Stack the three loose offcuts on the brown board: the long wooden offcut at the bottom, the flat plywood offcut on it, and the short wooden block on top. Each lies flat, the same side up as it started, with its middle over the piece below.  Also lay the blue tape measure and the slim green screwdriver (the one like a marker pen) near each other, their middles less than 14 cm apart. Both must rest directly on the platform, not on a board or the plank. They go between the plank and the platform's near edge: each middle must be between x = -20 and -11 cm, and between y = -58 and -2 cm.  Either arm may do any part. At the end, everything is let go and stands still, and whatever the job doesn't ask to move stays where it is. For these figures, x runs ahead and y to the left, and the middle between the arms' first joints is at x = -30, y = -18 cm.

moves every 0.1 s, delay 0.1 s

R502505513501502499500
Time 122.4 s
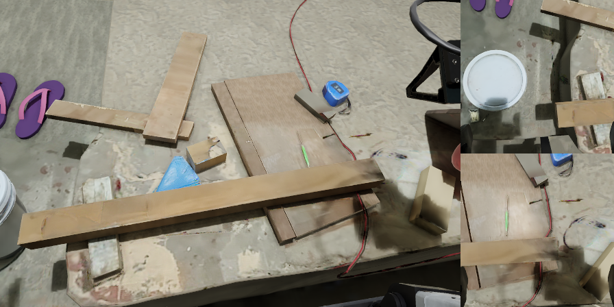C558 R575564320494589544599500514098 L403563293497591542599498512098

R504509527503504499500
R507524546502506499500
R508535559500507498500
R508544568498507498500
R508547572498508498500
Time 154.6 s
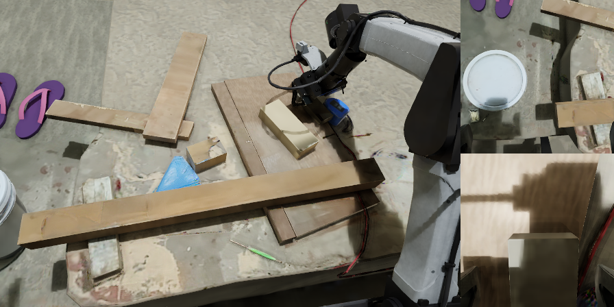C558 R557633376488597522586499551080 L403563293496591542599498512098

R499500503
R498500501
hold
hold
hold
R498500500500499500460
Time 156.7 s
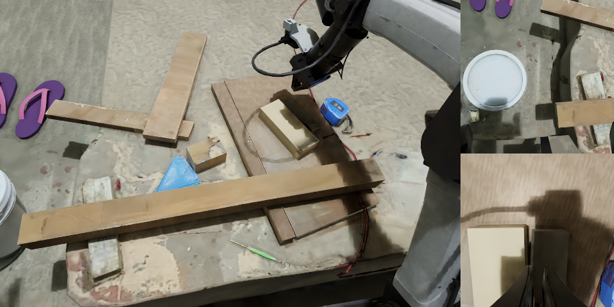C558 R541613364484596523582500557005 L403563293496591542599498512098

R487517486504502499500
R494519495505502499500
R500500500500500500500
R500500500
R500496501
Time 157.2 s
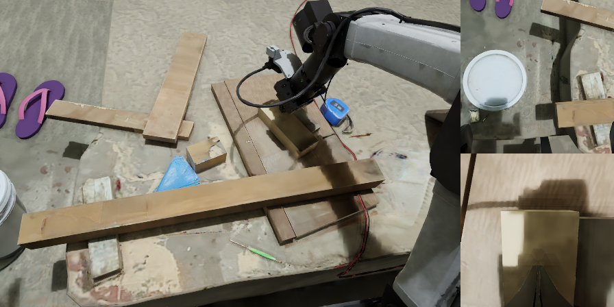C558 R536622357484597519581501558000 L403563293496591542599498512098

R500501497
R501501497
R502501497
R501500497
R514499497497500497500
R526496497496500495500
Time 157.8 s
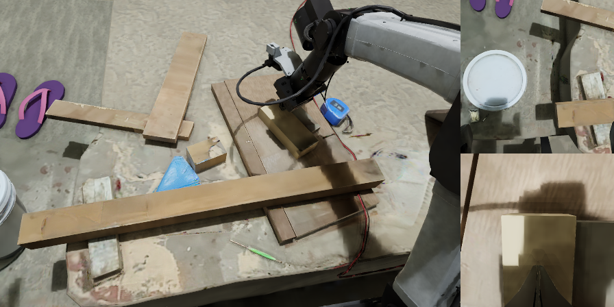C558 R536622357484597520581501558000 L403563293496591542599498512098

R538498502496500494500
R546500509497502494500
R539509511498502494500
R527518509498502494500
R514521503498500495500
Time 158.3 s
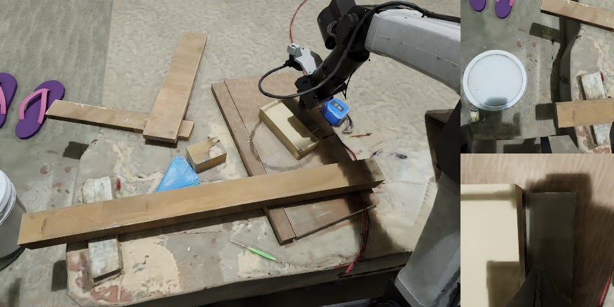C558 R550624359489598516583501555000 L403563293496591542599498512098

R505520500498499497500
R504513499
R503508499
R503504499
R503503499
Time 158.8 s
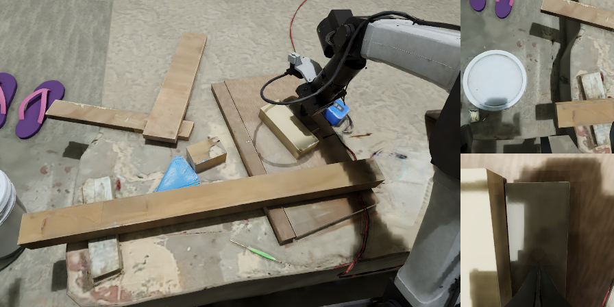C558 R551629359490599514583501556000 L403563293496591542599498512098

R503503498
R503503498
R504503499
R503502499
R502502499
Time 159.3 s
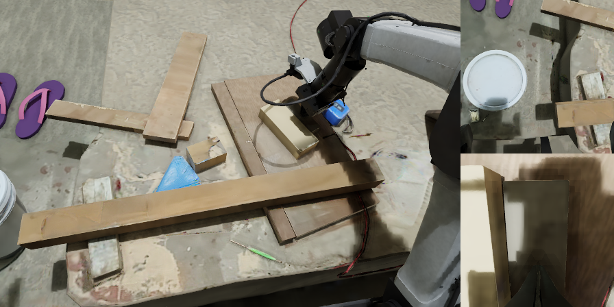C558 R552629359491599514583500556000 L403563293496591542599498512098

hold
hold
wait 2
R500500500500500500540
R500500500500500500540
R500500500500500500540
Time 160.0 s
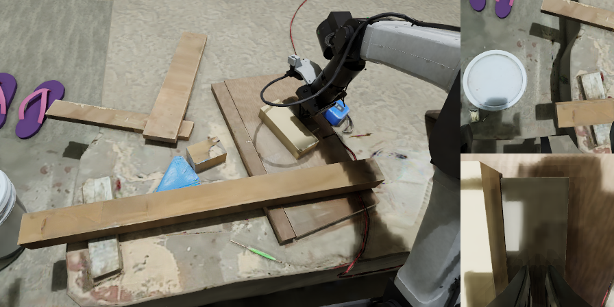C558 R552630359491599513583500556026 L403563293496591542599498512098

R500500500500500500540
R499500499500500500540
R494500496498499501523
R493500495498499502507
R492500495498499502500
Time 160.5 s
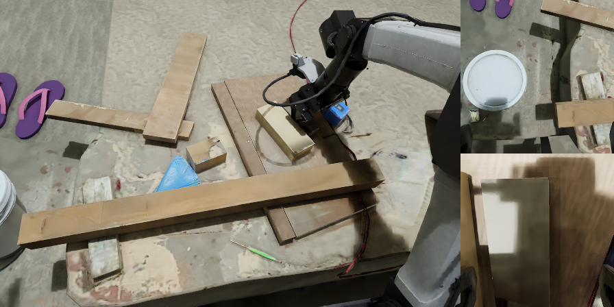C558 R554630360494599516584496555086 L403563293496591542599498512098

R493500496
R493500496
R494500496
R496503499500500502477
R500505503501501501476
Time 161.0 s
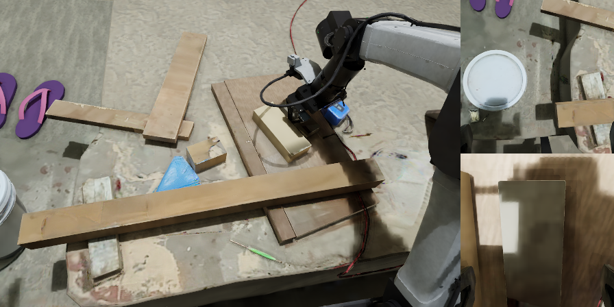C558 R551630359492599514582499557082 L403563293496591542599498512098

R505509506502502500487
R508510509503503498500
R509510509504503498500
R509511508503503498500
R509509507502502498500
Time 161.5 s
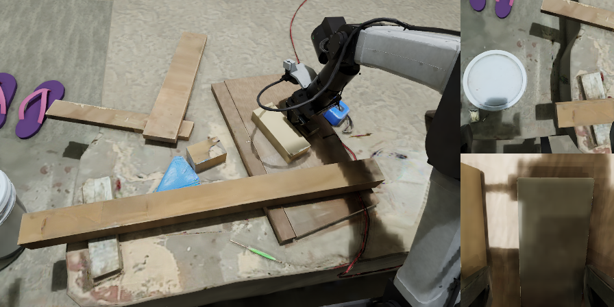C558 R550632357490599512582501557064 L403563293496591542599498512098

R509506506502502498500
R509505506502502498500
R509505506502502498500
R509505506502502498500
R509505506502502498500
R508504505502502498500
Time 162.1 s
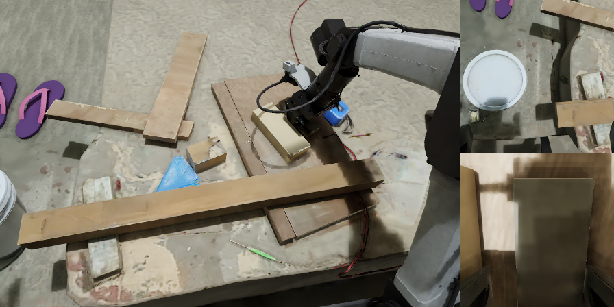C558 R550634358490599513582501557064 L403563293496591542599498512098

R507501504502502498500
R506499504
R505497504
R504497504
R502497503
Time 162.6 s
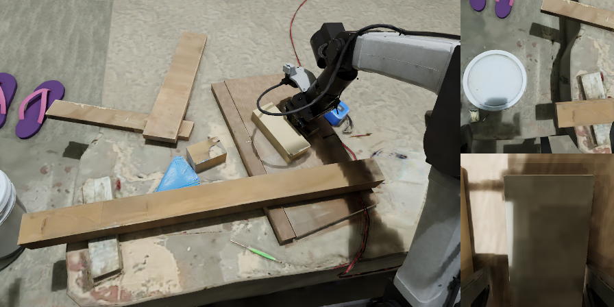C558 R551635358491599513582500557064 L403563293496591542599498512098

R502497503
R501497502
R501497502
R500497502
R500497501
R500497501
R500497501
R500497501
R500497501
R500497501
R500497501
R500497501
R500497501500500500460
R500497501500500500460
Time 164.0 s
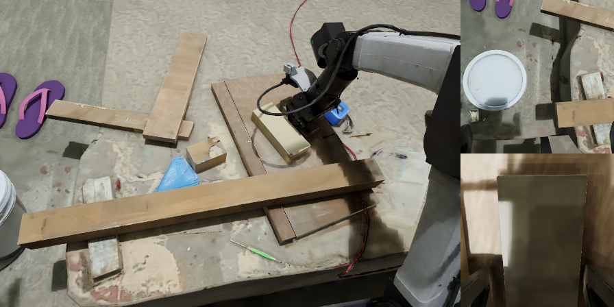C558 R551635358492599514583499556055 L403563293496591542599498512098

R499497501500500500460
R499498501500500500460
R499498501500500500460
R499499500500500500460
R500485494497500500490
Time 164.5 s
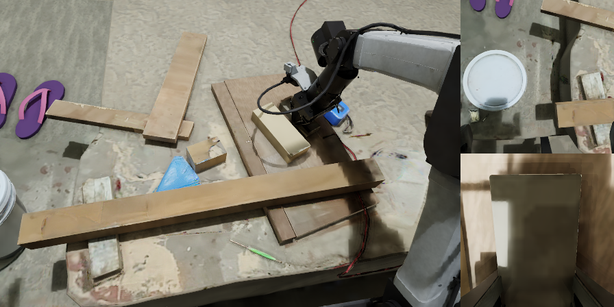C558 R551635359492599514583499556042 L403563293496591542599498512098

R501472488495501500490
R495453486497502500490
R488441483499503500490
R477443479502504501490
R466451476505503502490
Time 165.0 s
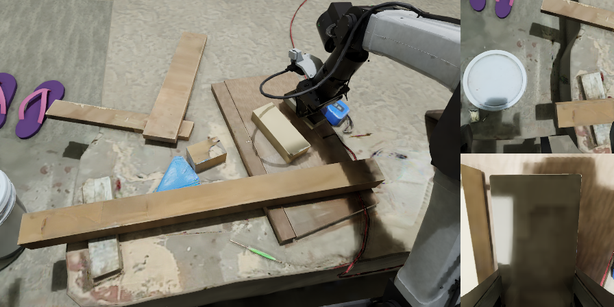C558 R551622357493599512584500554042 L403563293496591542599498512098

R462477474504502502490
R465500475503501502490
R478524480
R488536488501501500490
R496532494501501499490
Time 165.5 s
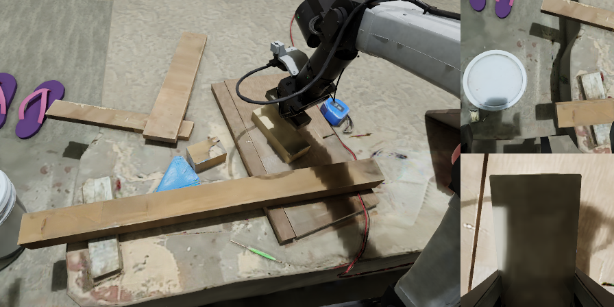C558 R537617347490598515584500554042 L403563293496591542599498512098

R499525496501500499490
R498513500
R498509500
R498506500
R498506499
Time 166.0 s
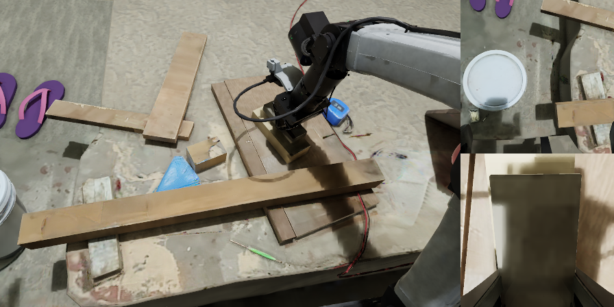C558 R537623346491599515585500553042 L403563293496591542599498512098

R499506498
R499506497
R499505497
R499502499
R499500500
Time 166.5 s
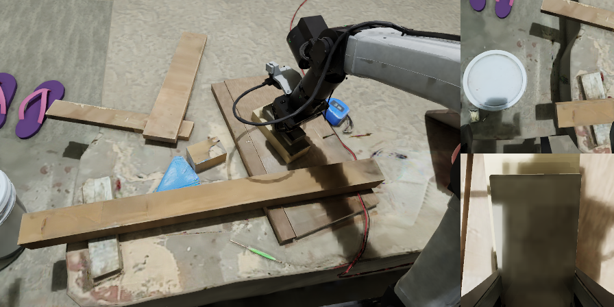C558 R537625345491599514584500554042 L403563293496591542599498512098

hold
hold
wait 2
R500502500
R500505500
R500505500500500500535
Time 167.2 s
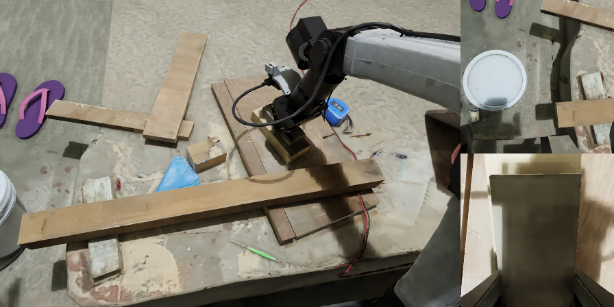C558 R537625346491598515584499554042 L403563293496591542599498512098

R500503500500500500535
R499501501500500500531
hold
hold
hold
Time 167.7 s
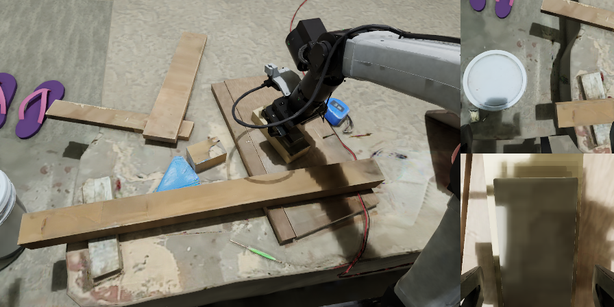C558 R537626346491598515584499554076 L403563293496591542599498512098

hold
R502491496497500499500
R503481492495499498500
R510469498497498500500
R516461505500497501500
R531462515502496502500
R544463524503496503500
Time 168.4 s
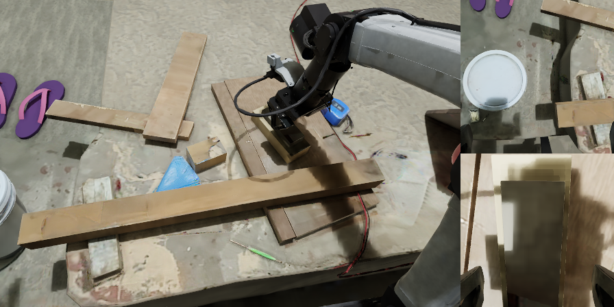C558 R539619347492599514583499555076 L403563293496591542599498512098

R557473534505496504500
R562484538505496505500
R562505539503496504506
R560522540502496504506
R548535533501497504500
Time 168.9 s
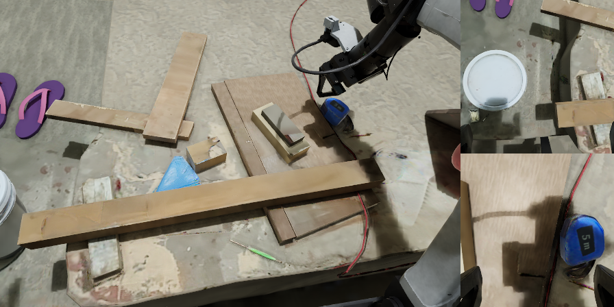C558 R565609362490596525585495552080 L403563293496591542599498512098

R538539530502497504500
R521536518501498504500
R508532510500498504500
R499521505500498504500
R497516501499498504500
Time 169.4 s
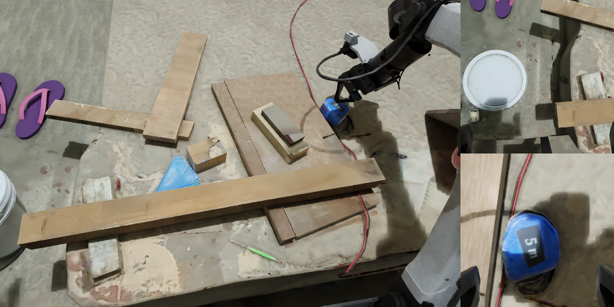C558 R579621369489596525586496551081 L403563293496591542599498512098

R497513501499498503500
R498512500498498503500
R498512499497499503500
R498512498497499503500
R498511498498499503500
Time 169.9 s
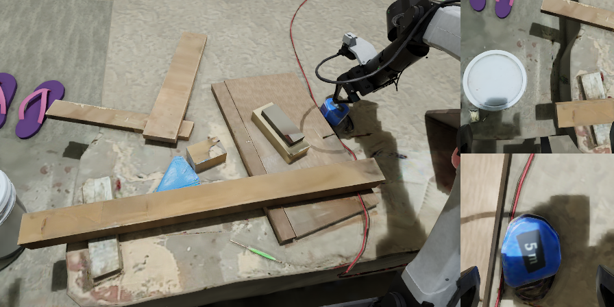C558 R579622370488596525585497552081 L403563293496591542599498512098

R498506499
R499503499
hold
hold
hold
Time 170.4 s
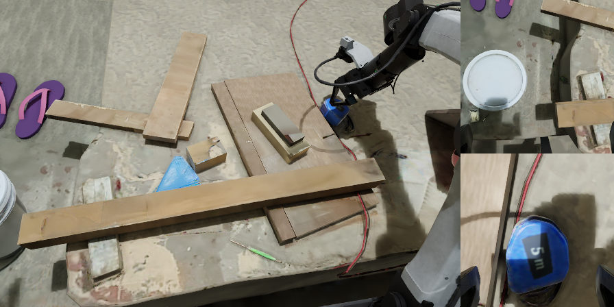C558 R578624370486596524585499553081 L403563293496591542599498512098

hold
hold
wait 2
R502506502501499499500
R503511504502498499500
R503518503
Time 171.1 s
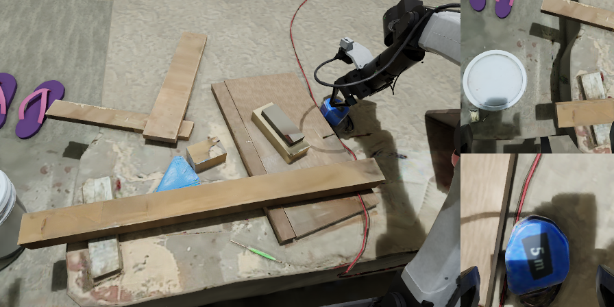C558 R578625370486596524584499553081 L403563293496591542599498512098

R504521502501498500500
R503519501
R502515502500499500500
R502508504501499500489
R503504505501499500489
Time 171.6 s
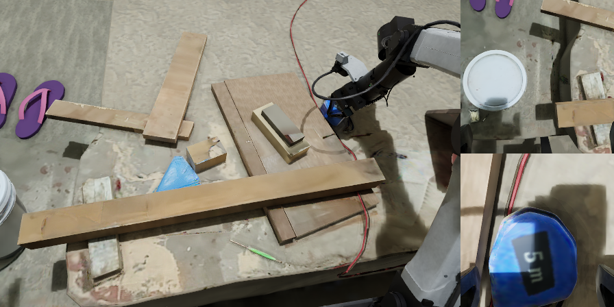C558 R579633369485596522584500555079 L403563293496591542599498512098

R503501505501500500491
R503500505
R502501506
R502502506
R502501505
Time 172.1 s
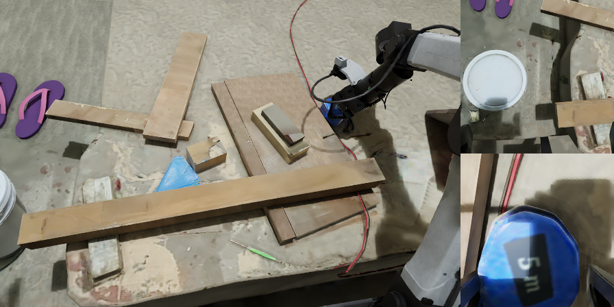C558 R580636369485597521584501555068 L403563293496591542599498512098

R502501504
R502500504
R502500504
R502498503
R502498503
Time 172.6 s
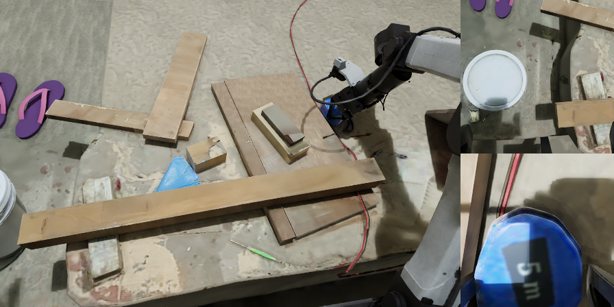C558 R579637369484596522583501555068 L403563293496591542599498512098

R502498503
R502498503
R502498503
R502498503
R502498502
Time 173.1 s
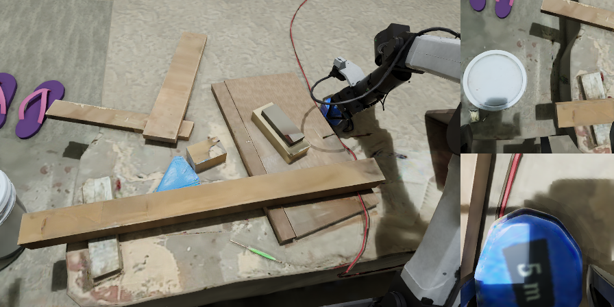C558 R579637369484596522583501555068 L403563293496591542599498512098

R502499502
R502499501
R502499501
R502499501
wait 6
R500499500500500500460
R500499500500500500460
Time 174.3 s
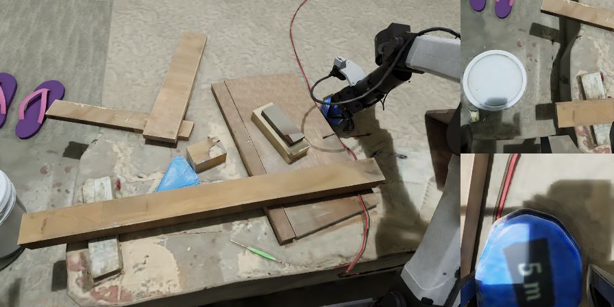C558 R580637370485596523584500555064 L403563293496591542599498512098

R499499500500500501460
R496499500500499501460
R495499500500499501460
R494485499
R495471498500499502490
R492458490500498502490
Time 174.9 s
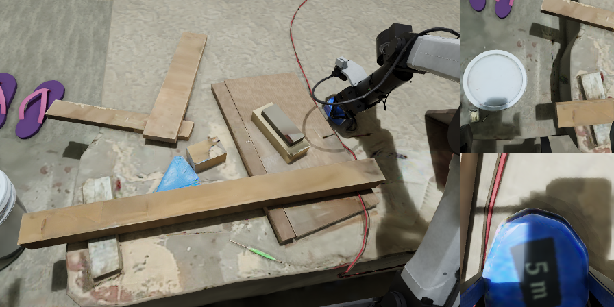C558 R581637369486597522584499554060 L403563293496591542599498512098

R487447483502496502490
R476437465503494501490
R466429452505493501490
R454439437504492502490
R449453431503493502490
